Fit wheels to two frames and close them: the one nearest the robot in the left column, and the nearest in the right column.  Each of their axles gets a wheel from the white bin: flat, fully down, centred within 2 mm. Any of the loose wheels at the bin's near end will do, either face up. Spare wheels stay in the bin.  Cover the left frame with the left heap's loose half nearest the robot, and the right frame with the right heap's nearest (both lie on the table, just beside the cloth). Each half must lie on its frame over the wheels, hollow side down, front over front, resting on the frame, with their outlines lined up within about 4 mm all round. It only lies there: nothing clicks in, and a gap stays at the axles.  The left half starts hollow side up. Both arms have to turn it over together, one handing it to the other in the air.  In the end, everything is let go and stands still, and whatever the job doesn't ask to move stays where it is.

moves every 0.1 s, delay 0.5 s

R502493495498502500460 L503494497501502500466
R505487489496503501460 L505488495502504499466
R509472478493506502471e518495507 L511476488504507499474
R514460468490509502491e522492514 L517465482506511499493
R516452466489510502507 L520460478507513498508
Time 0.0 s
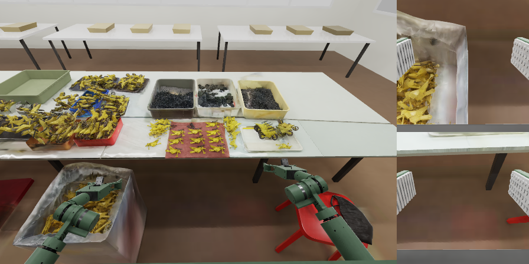C542 R604690392500568573600501500087e614642254 L393702372495567574600502504087e392645232 E500543

R516449465489511503500 L521456477507514498505
R515449464489511503500 L522455476507514498500
R515449464489511503500e505480543 L522454476507515498500
R515449464489511504500e505475547 L522455475507515498500
R517449464488511503500 L522455475508514498500
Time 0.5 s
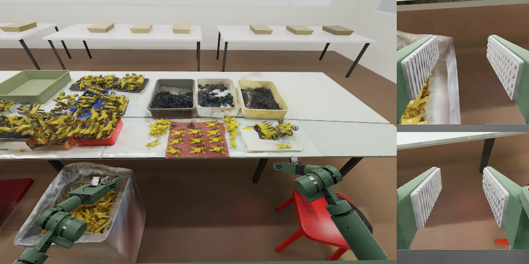C542 R609677380506578562599502488044e619640259 L399689367507560579600500491049e383642225 E500543

R514451467489511503500 L521459477507513498500
R513453469490510503500 L519463479506512499500
R509467478493507502500 L512474486504509500500
R506478488496505501500 L507485491502505500500e480482501
R503490494498502501500 L504493496
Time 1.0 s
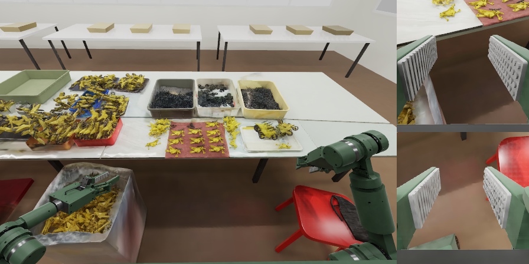C542 R618651358512591539594502467045e619631279 L411664355532548582593499464051e361632214 E500543

R500497500 L501500498
hold
hold
hold
B505499503
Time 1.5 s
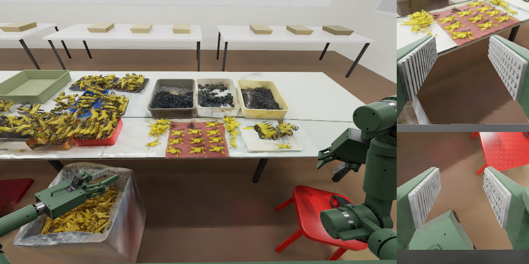C542 R624634345513596523589499454045e616618296 L418649348545540580587501450051e347620211 E500543

B510498506
B514497509
B518495510
B519495511
B519494511
B520495511
B520495511
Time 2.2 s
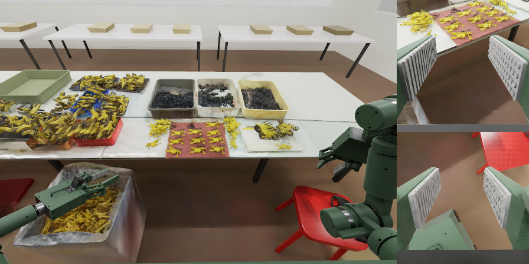C542 R624633346513596523589499454045e616617297 L418649348545540580587501450051e347620211 E500543

B520495511
B520495511
B519494511
B519494511
B519494512
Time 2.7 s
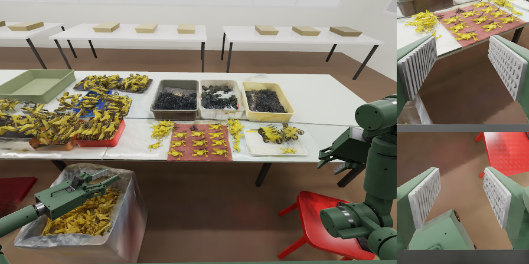C542 R624629344513596523589499454045e617613295 L418645346545540580587501450051e347615209 E500543

B519495512
B519495512
B520495511
B520495511
B520494511
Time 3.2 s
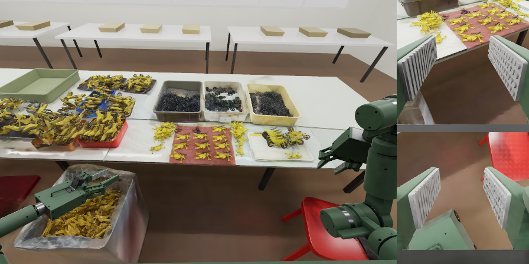C542 R622632346513596523589499455045e615616297 L416648348545540580587501450051e345619210 E500543

B520494511
B519494512
B519495512
B519495512
B519495511
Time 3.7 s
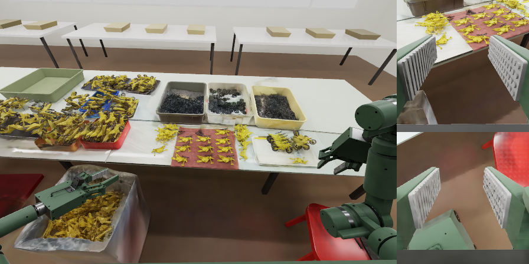C542 R623633348513596524589499455045e616617299 L417649349545540580587501451051e347619212 E500543

B520495511
B520494511
B520494511
B519494511
B519495512
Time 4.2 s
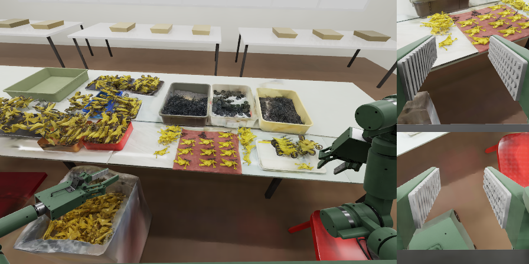C542 R622633343513596523588499453045e614617294 L417649349547540579586501448051e343620214 E500543

B519495512
B519495511
B520494511
B520494511
B520494511
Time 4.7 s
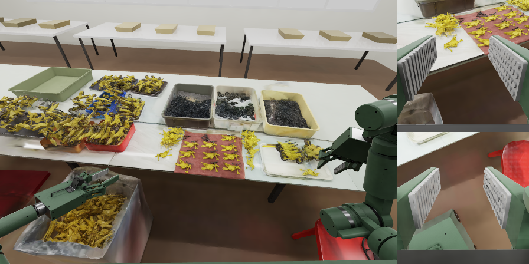C542 R617630343513596523589499454045e610614294 L411646345545540580587501450051e340616208 E500543

B519494512
B519495512
B519495512
B519495511
B519495511
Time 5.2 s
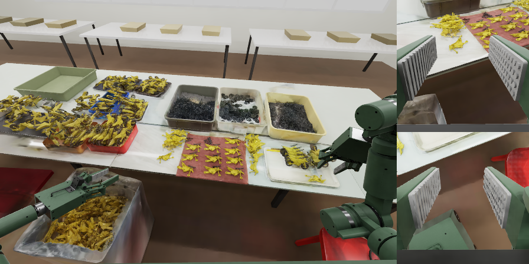C542 R620631344513596523589499454045e613615295 L415647348546540579586501449051e342618211 E500543

B519494511
B519494511
B520494512
B520494512
B520494511
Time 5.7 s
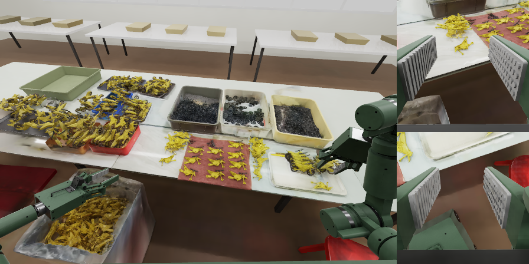C542 R621631349513596524589499455045e613615300 L415647350545540580587501450051e344617213 E500543

B520494511
B519495511
B519495512
B519495512
B519495512
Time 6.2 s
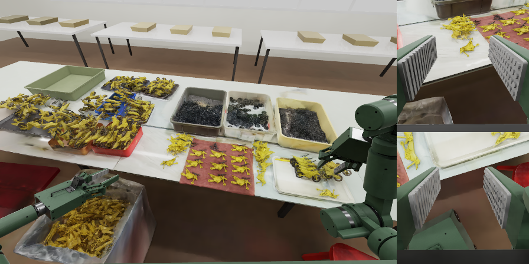C542 R622631344513596523588499453045e614615295 L417647350547540579586501449051e343617214 E500543

B519495511
B519494511
B519494511
B520494511
B520495512
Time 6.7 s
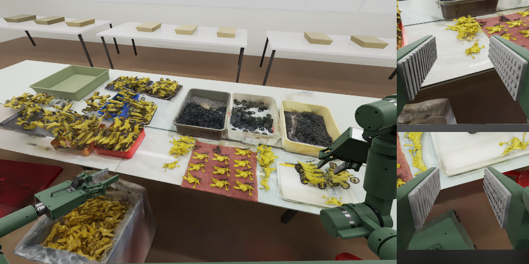C542 R621631344513596523589499454045e614615295 L416647348546540579586501449051e343617212 E500543

B520495512
B519495512
B519495511
B519495511
B519495511
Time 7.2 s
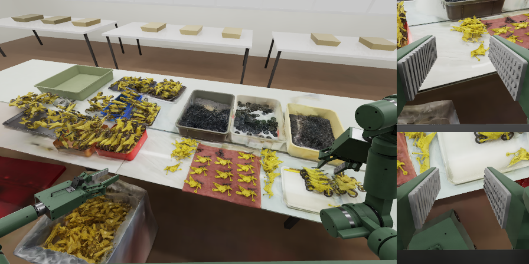C542 R620633346513596524589499455045e613617297 L415649347545540580587501451051e345620209 E500543

B520495511
B520496511
B520496512
B520496512
B520496512
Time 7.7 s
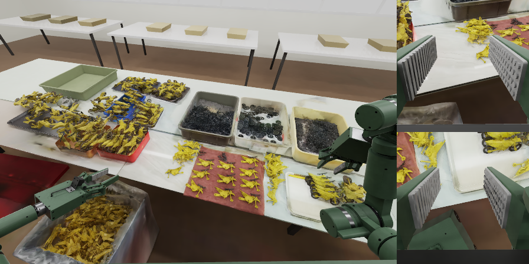C542 R620628343513596523589499454045e612612294 L414644346545540580587501450051e342614209 E500543

B520496511
B520496511
B520496511
B519496511
B519496512
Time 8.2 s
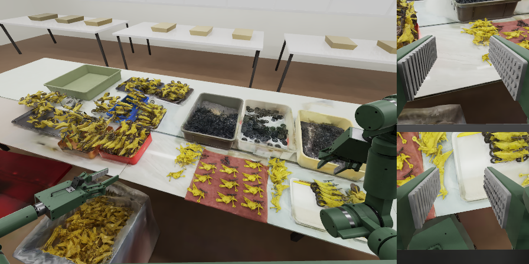C542 R619632346513596523589499454045e612616297 L413648349546540579586501450051e342619212 E500543

B519496512
B520496512
B520496511
B520496511
B520496511
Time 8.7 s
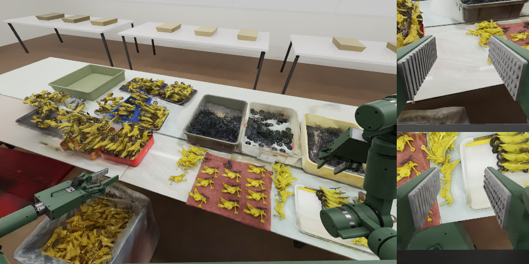C543 R623634344513596523589499454045e615618295 L417650348546540579586501449051e345621211 E500543

B520496511
B520496511
B520495512
B520495512
B520495512
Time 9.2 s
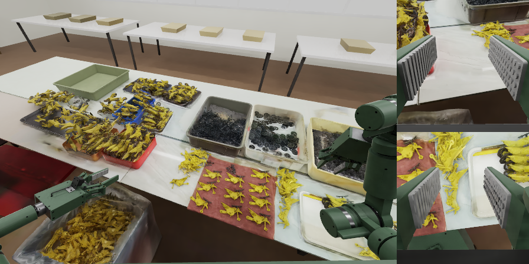C542 R617635347513596523589499454045e610619298 L412651350545540580587501450051e340622213 E500543

B520496511
B519496511
B519496511
B519496511
B520496512
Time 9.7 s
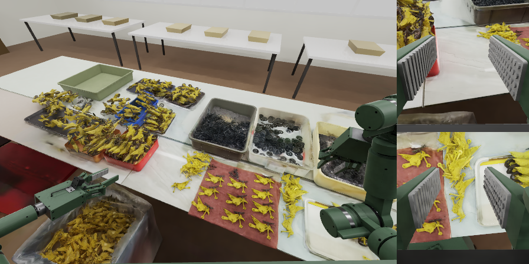C543 R622632349513596524589499454045e614616300 L416648351545540580587501450051e345618214 E500543

B520496512
B520496511
B520496511
B520495511
B520495511
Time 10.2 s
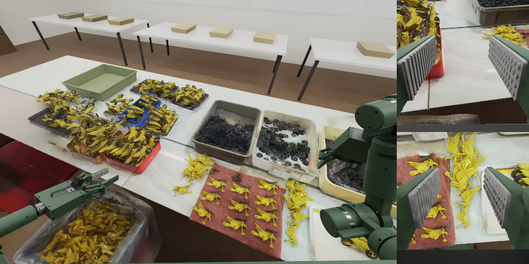C542 R619628346513596524589499455045e612612297 L413644348545540580587501450051e342614211 E500543

B520495512
B520496512
B520496512
B519496511
B519496511
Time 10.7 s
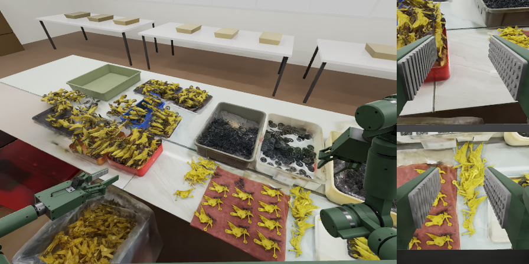C542 R624632344513596523589499454045e617616295 L419648346545540580587501450051e347619209 E500543

B519496511
B520496511
B520495512
B520495512
B520495512
